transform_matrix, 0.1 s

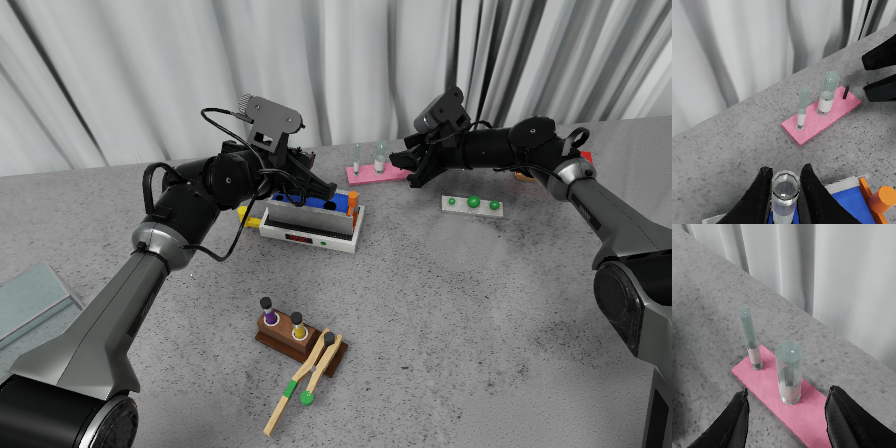R 573 -144 88, 60 63 -50, 72 -69 0, 37. L 513 30 153, 70 -52 -50, -59 -80 0, 13. Camera 8 50 657, 60 -8 -80, -14 -99 0
right matrix: 0.345 0.725 0.596 0.573 0.360 -0.689 0.629 -0.144 0.867 -0.002 -0.498 0.088; gripper: 0.037
left matrix: 0.401 -0.595 0.697 0.513 -0.296 -0.804 -0.516 0.030 0.867 0.000 -0.498 0.153; gripper: 0.013

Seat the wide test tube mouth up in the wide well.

right matrix: 0.340 0.727 0.596 0.573 0.364 -0.686 0.630 -0.143 0.867 0.003 -0.498 0.090
left matrix: 0.407 -0.593 0.695 0.512 -0.298 -0.805 -0.512 0.030 0.863 0.002 -0.504 0.150; gripper: 0.000
